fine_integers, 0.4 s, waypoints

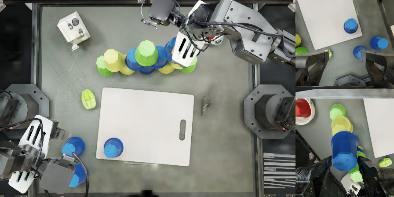R 180 -90 262, 9 19 -98, -91 42 0, 49. L -86 204 313, -8 -29 -95, -93 37 -3, 54. Camera 2 1 850, 5 -1 -100, 0 -100 1
18041,-8962,26213,-15923,24896,1675,4924,-8583,20376,31276,16192,-23971,2907,5386

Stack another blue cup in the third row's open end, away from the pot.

18344,-8865,25928,-15934,24966,1638,3592,-17492,20519,20969,12998,-26160,1922,5440
